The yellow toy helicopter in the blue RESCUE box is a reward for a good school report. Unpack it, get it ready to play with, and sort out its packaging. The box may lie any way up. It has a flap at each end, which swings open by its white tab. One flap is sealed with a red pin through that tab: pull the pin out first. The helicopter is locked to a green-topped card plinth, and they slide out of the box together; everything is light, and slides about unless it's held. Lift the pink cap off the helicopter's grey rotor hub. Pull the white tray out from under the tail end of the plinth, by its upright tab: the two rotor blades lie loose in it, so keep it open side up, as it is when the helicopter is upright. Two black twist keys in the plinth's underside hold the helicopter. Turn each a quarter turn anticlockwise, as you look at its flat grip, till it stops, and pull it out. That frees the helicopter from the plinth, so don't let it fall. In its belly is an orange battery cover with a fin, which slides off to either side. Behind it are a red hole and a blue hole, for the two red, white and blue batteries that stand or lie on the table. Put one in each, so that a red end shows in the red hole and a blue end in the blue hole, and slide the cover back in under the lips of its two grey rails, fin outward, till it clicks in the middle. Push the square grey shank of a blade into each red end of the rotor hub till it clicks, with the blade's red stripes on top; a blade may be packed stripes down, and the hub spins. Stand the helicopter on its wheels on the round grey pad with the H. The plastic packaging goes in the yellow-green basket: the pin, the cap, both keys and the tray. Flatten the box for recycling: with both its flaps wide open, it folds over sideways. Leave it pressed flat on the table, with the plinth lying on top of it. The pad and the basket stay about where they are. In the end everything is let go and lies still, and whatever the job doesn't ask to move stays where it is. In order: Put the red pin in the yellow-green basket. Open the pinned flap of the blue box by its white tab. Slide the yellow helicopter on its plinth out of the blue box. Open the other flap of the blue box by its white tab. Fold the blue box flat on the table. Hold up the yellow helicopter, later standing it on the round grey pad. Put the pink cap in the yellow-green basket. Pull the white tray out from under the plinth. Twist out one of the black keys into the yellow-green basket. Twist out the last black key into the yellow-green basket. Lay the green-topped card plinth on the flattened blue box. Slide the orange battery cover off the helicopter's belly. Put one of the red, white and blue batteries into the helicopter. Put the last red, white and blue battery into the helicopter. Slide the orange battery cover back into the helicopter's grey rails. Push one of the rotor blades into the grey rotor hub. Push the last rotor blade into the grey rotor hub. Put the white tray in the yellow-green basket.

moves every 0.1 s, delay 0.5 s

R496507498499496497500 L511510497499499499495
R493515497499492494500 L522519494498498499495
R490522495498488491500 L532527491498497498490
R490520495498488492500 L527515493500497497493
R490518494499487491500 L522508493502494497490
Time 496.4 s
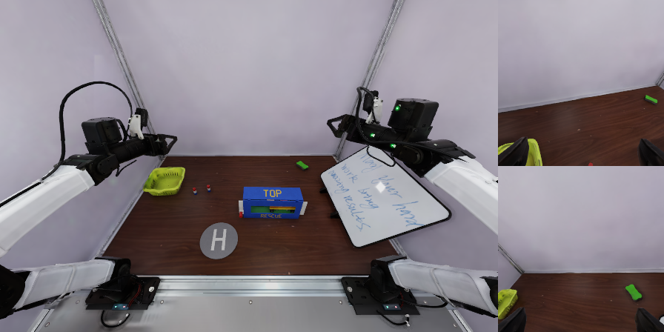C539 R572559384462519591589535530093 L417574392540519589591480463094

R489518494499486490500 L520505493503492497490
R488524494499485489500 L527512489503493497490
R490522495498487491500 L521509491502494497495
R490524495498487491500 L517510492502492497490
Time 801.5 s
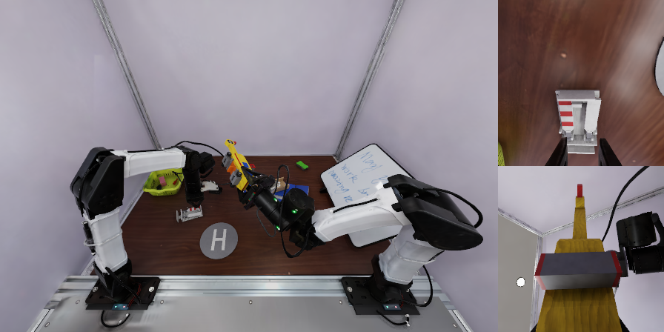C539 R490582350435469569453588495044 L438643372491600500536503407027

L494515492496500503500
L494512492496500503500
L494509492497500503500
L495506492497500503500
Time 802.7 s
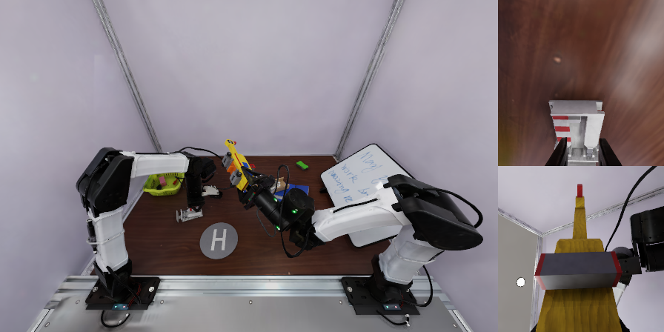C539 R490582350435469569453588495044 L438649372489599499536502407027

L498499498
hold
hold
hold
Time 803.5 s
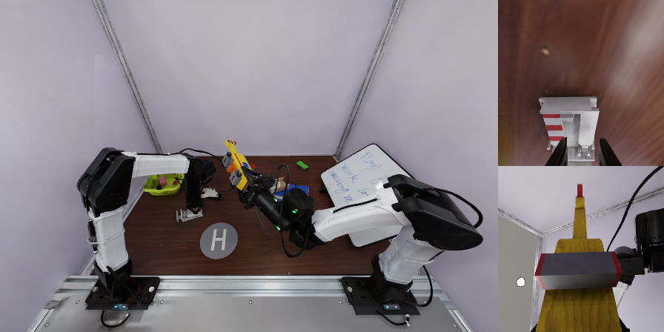C539 R490582350435469569453588495044 L436650370487599496536500407027

L500514498501503500500
L501516500501504499500
L502517503502504498500
L503518504503505498500
L503513504503503498500
L504508506503502498500
L505503507504501498500
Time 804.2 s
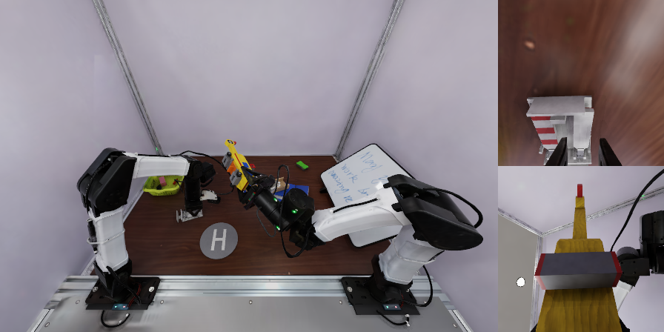C539 R490582350435469569453588495044 L435652368486599494534499406027

L505502507503501498500
L504502505503501498500
L504502505
L503502504502500499482
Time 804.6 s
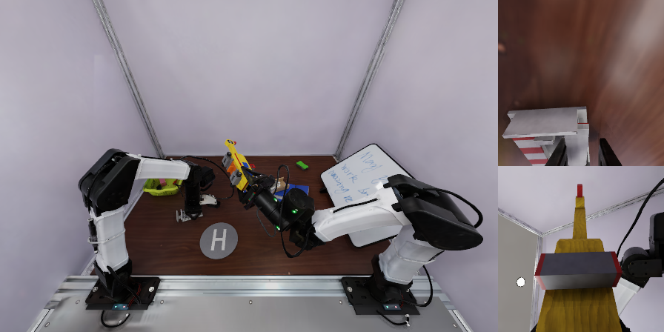C539 R490582350435469569453588495044 L434657367485599493531498405027

L502501503501500499482
L502500501501500499488
L501500501500500500494
L501500500500500500494
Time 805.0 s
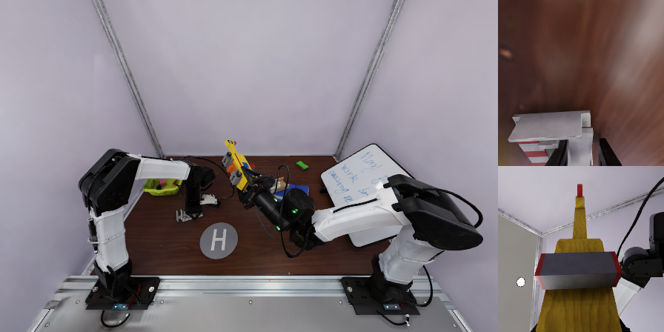C539 R490582350435469569453588495044 L435657368486599495530499405027

L500500500500500500494
R493513498499500498490
R485526497499499496490
R485527497499500496490
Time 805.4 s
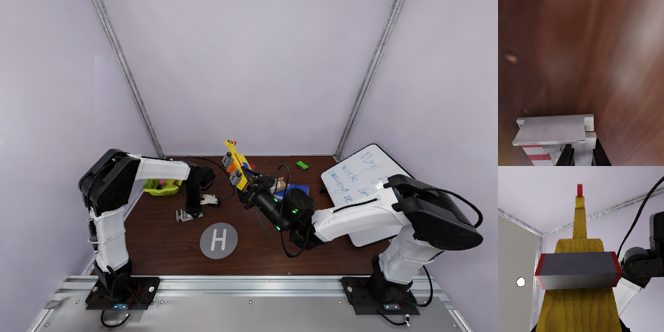C539 R490582350435469569453588495044 L435657369487599496530500405015

R487526499499500496490 L500491500
R491519501499501497490 L500482499
R496510502 L501472499
R497508502 L501463498501499498490
R497509502 L499453490502498493490
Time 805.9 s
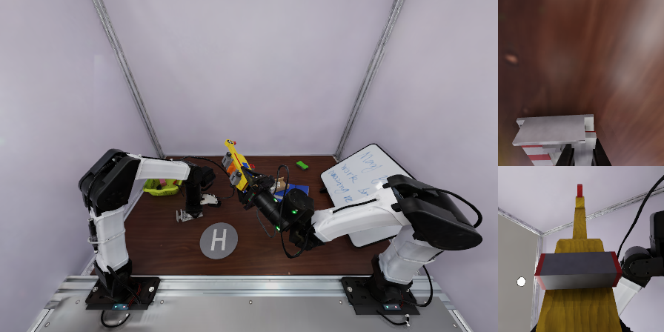C539 R489583350434469569453588494044 L435657369487599496530500405015

R497509502 L497446482503496489490
R497507501 L496451481503496488490
R498503500 L497455474502495486490
L496461470500495486490
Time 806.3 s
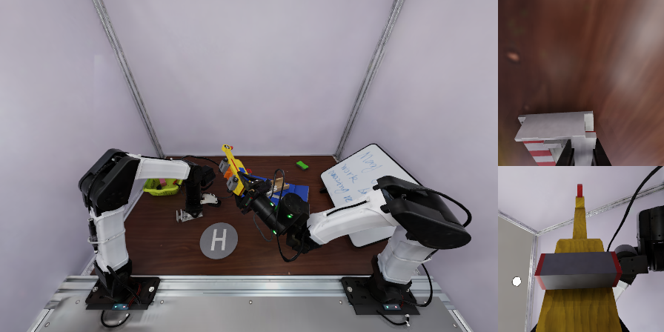C539 R487587349433471568454589494044 L435656369487599496530500405015

L497461466499494484490
L502455468501495483490
L506452470502495483490
L509453470502495483490
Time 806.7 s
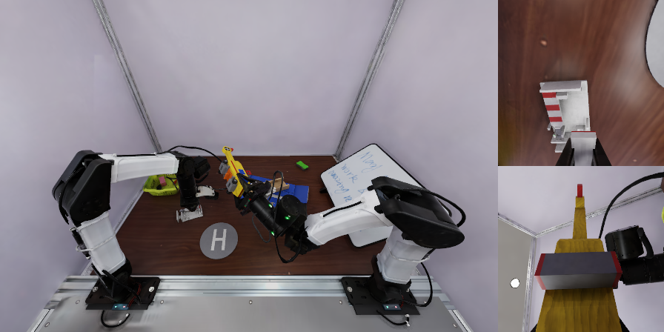C539 R487589350434472569455589493044 L435642367495600502531504405015

L507466476500496487490
L511465478500497487490
L515461480502498487490
L520453479504499485490
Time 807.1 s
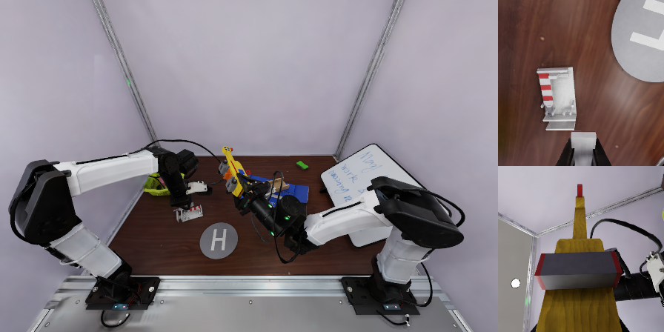C539 R487589350434471569455589494044 L434631360508599507533504406015

L517455483504498486490
L518453484504499486490
L519455484504499487490
L523452483504500486490
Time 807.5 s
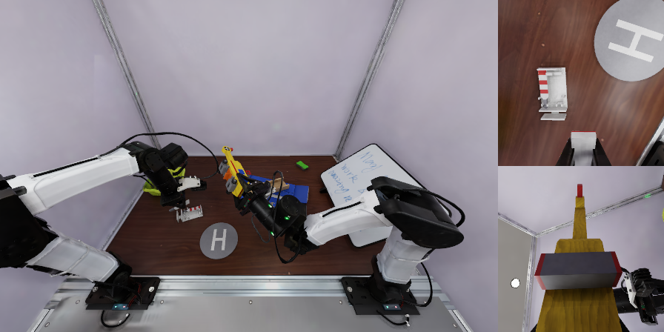C539 R487589350434471569455589494044 L435622354518598510536503407015

L519458484504500488490
L519456486504499487490
L521455487504499487490
L525451486505500486490
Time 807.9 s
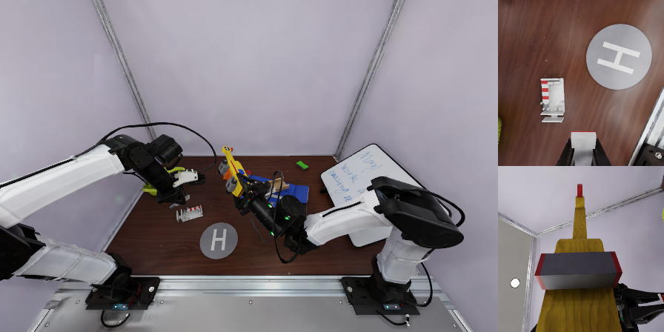C539 R487589350434471569455589494044 L439611351527595515536505407015

L520458488504500488490
L521459490504500489490
L521460492504500489490
L527454492506501488490
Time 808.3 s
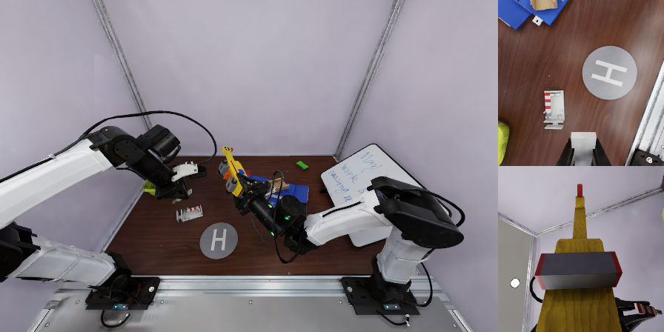C539 R487589350434471569455589494044 L444601348535592520534507406015

L521462495505500490490
L522463497505499490490
L524463499505499490490
L530457499506500489490
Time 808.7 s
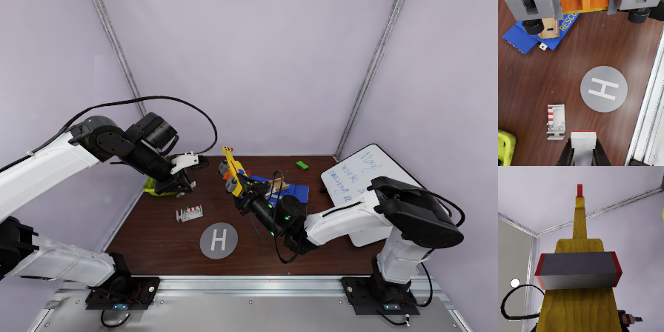C539 R487589350434471569455589494044 L451590346544587524532510406015

L524463499505499490490
L525464501505499490490
L526465502505499490490
L533459503506500488490
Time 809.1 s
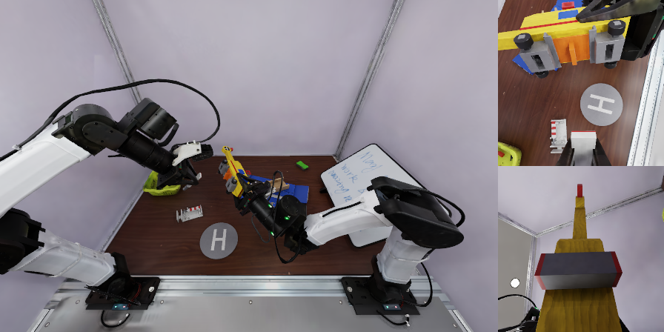C539 R487589350434471569455589494044 L457581344551582526530512405015

L527465502505500490490
L529467505504499489490
L532468507504499488490
L538466509505499487490
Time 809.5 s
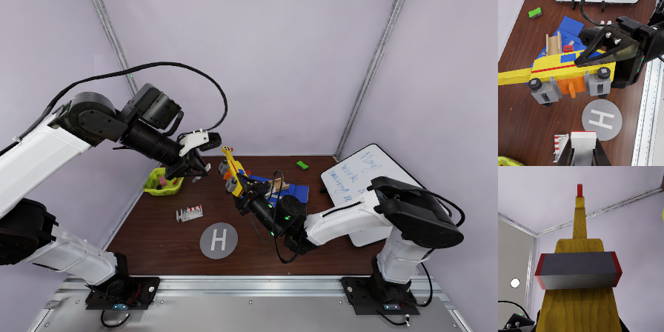C539 R487589350434471569455589494044 L466571344557577529528515405015

L531471507504499489490
L534473511504498487490
L536474514503497486490
L543473518504497485490
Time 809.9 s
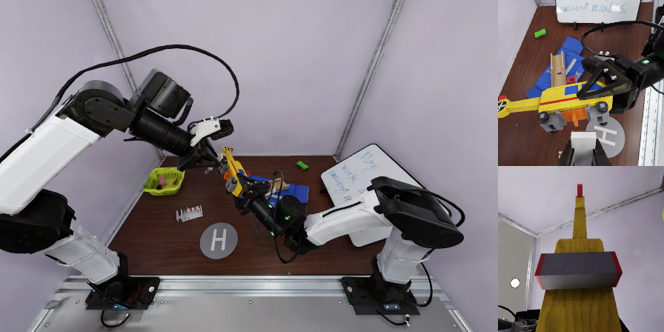C539 R487589350434471569455589494044 L474565345562572531526518405015

L536474514503497486490
L535482516502496486490
L533488517501494486490
L537489522501493485490
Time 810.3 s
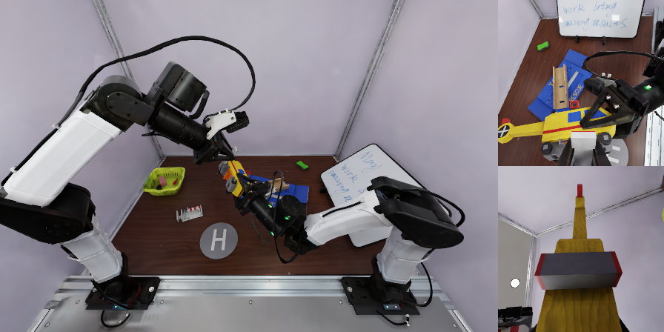C539 R487589350434471569455589494044 L484561348565569532526519405015

L532491519501494487490
L531498519500495489490
L525497517500495488490
L522495516500495488490
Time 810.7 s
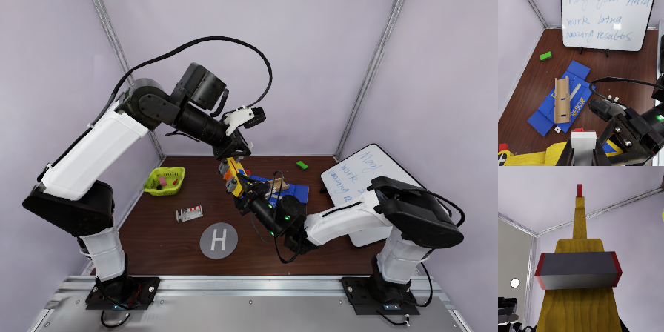C539 R487589350434471569455589494044 L495561353568565534529518406015

L515498513501495489490
L508495510501496489490
L502494508502496490490
L498479505503496488490
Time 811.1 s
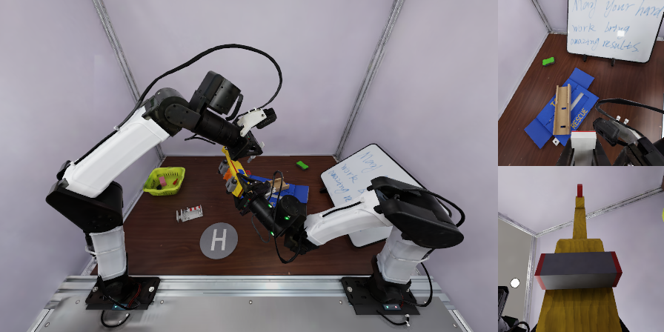C539 R487589350434471569455589494044 L503564358569562536534516407015

L496466502505497486490
L494462502505497485490
L493468502505497487490
L493475502504497488490
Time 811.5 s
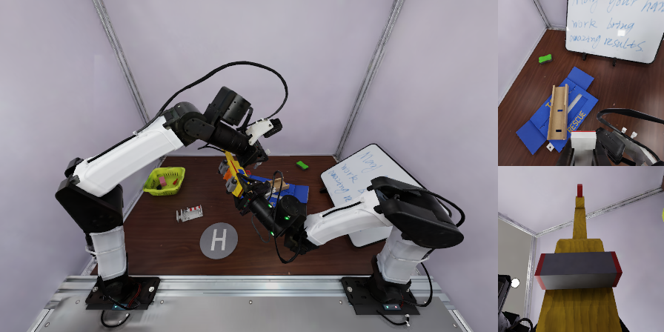C539 R487589350434471569455589494044 L507572361569563536536514408015

L494478503503498489490
L495476503503498489490
L496471504503498489490
L497469503504498489490
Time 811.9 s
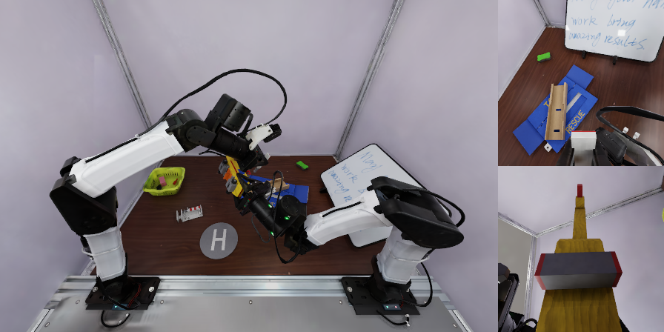C539 R487589350434471569455589494044 L507576361569563536536513408015

L497469502504498489490
L497469501503498490490
L497469501503498490490
L497472501503498491490
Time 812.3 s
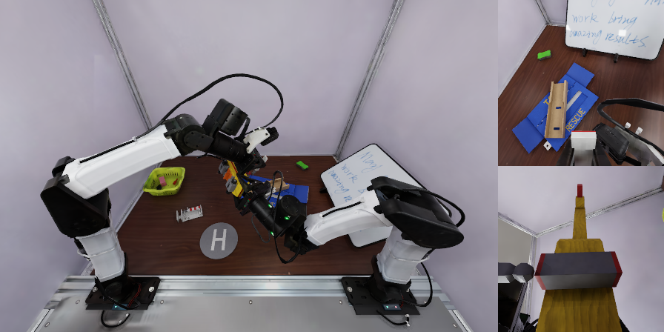C539 R487589350434471569455589494044 L506578361569563537537513408015

L498478502502499493490
L500487501501499495490
L502496501
L503502500
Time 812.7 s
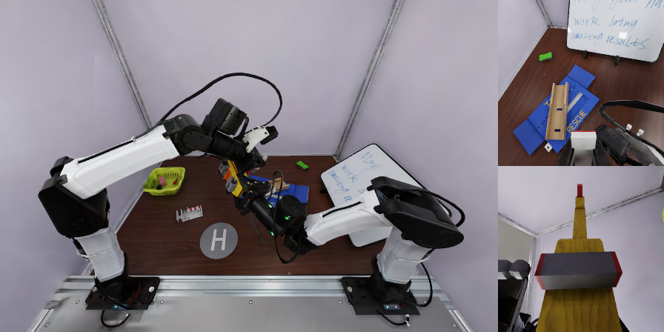C539 R487589350434471569455589494044 L506577361570561538538514408015

L502503499
L502503499
L502503500
L502503500
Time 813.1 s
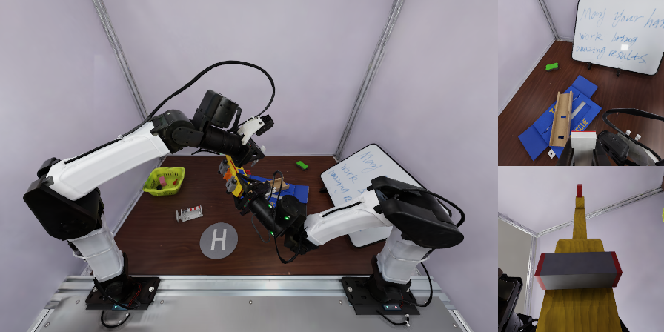C539 R487589350434471569455589494044 L504570361573555540540513409015

L501503500
L502504500
L501505500
L501505500
L499509500
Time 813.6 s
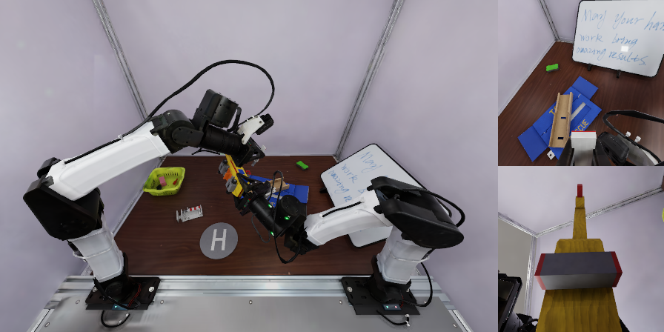C539 R487589350434471569455589494044 L504570362574554541541512410015

L498511500
L496513499499501502490
L495514498
L494510498
L492506498
L492500497501502499490
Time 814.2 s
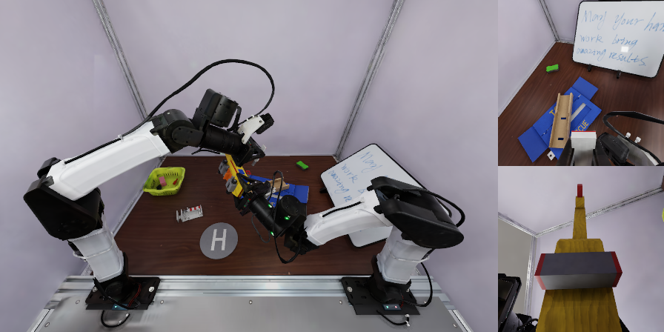C539 R487589350434471569455589494044 L505570362574554541541512410015

L493493497502502498490
L494490497502501497490
L494490497503501498490
L494491497503501498490
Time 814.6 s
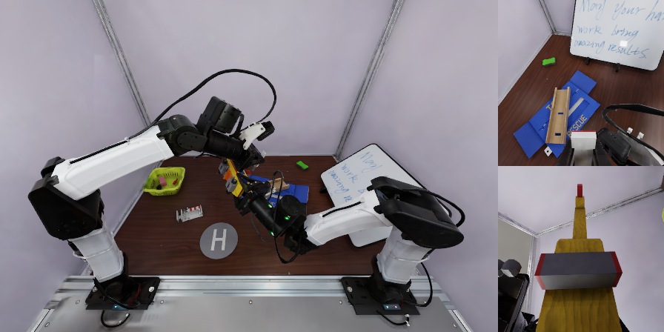C539 R487589350434471569455589494044 L505576362572558539540511409015

L494491497503501498490
L495492497502501498490
L497495499
hold
